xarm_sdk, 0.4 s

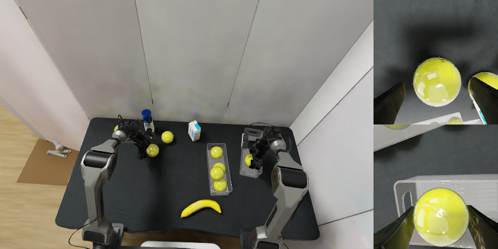R 364 -330 77, -8 12 -99, 98 -19 -10, 63. L 417 180 49, 4 -37 -93, 97 -20 12, 92. Camera -91 0 1060, 55 0 -83, 4 -100 2
right.set_servo_cartesian([363.7, -330.2, 77.3, -174.1, -5.6, 78.6])
right.set_gripper_position(540)
left.set_servo_cartesian([416.7, 180.2, 49.1, 172.8, 20.7, 75.9])
left.set_gripper_position(782)

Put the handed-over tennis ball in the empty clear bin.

right.set_servo_cartesian([361.2, -327.4, 57.5, -173.7, -5.3, 78.9])
right.set_gripper_position(419)
left.set_servo_cartesian([417.6, 177.0, 37.5, 172.0, 21.2, 75.4])
left.set_gripper_position(781)
